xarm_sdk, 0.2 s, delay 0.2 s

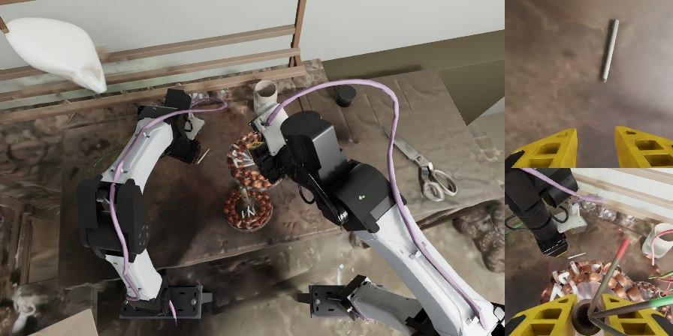R 292 -11 349, 63 51 -58, 63 -78 -1, 16. L 393 200 90, 13 1 -99, -36 -93 -5, 26. Camera 19 3 867, 39 0 -92, 0 -100 -1
right.set_servo_cartesian([292.4, -11.1, 349.0, -179.5, -54.6, 38.3])
right.set_gripper_position(147)
left.set_servo_cartesian([392.6, 199.6, 90.2, -176.9, -6.7, -21.6])
left.set_gripper_position(235)

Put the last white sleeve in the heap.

right.set_servo_cartesian([304.8, -3.2, 339.0, -179.6, -54.5, 38.7])
right.set_gripper_position(0)
left.set_servo_cartesian([420.3, 167.5, 42.3, -180.1, 0.8, -32.7])
left.set_gripper_position(238)
